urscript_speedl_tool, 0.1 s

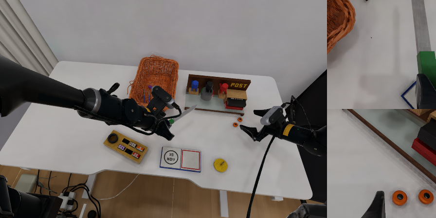R 350 610 355, -53 54 65, 72 -13 68, 86. L 8 526 289, 45 83 33, 66 -6 -75, 14. Camera 681, 0 83 56, 100 0 0

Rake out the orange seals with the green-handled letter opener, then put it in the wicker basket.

speedl(in_tool([0.000, 0.000, 0.000, 0.00, 0.00, 0.00]), a=5) # right
rq_move(34) # right
speedl(in_tool([0.048, -0.260, -0.062, 0.23, -0.04, -0.46]), a=5) # left
rq_move(255) # left
